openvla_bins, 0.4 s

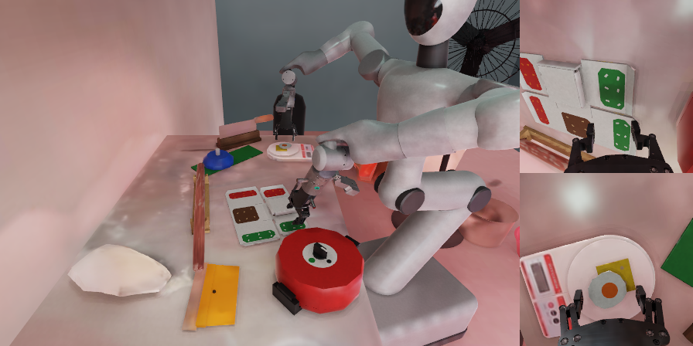R 114 -163 1393, -7 98 19, -97 -11 21, 70. L 102 119 913, -26 60 75, 23 80 -56, 49. Camera 646, -1 -86 -51

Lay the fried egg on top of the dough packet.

129 140 134 129 119 123 254 128 128 128 128 128 128 174
